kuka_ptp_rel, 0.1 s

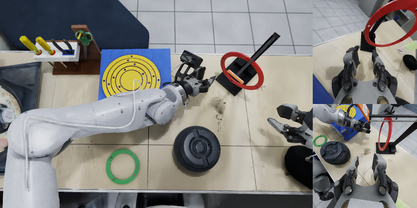R joints -106 -33 139 -127 5 -29 69, 360 -303 231, 60 63 -50, 73 -69 0, 41. L joints -6 -75 22 -84 -32 11 14, 531 -151 120, 57 -76 -31, -64 -65 41, 35. Camera 240 37 753, 28 0 -96, 1 -100 0

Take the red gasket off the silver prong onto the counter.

R: GRIP(40.5)
L: PTP_REL {A1 0.00, A2 -0.19, A3 0.00, A4 0.17, A5 -0.07, A6 -0.06, A7 -0.01}
L: GRIP(34.9)
